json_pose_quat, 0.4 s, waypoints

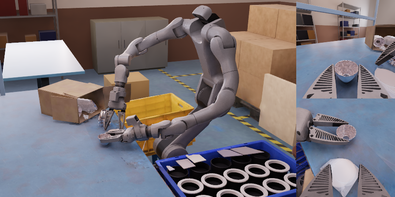R 550 31 33, 29 40 -87, 82 -57 1, 82. L 619 134 42, 79 -56 -26, -58 -82 0, 71. Camera 968 1747 857, -32 -88 -34, -94 34 0
{"right": {"position": [0.550, 0.031, 0.033], "rotation": [0.116, -0.856, -0.448, -0.230], "gripper": 0.082}, "left": {"position": [0.619, 0.134, 0.042], "rotation": [0.186, 0.756, -0.238, 0.580], "gripper": 0.071}}

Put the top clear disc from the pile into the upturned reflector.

{"right": {"position": [0.549, 0.031, 0.032], "rotation": [0.117, -0.856, -0.449, -0.229], "gripper": 0.084}, "left": {"rotation": [0.186, 0.758, -0.239, 0.578], "gripper": 0.066}}
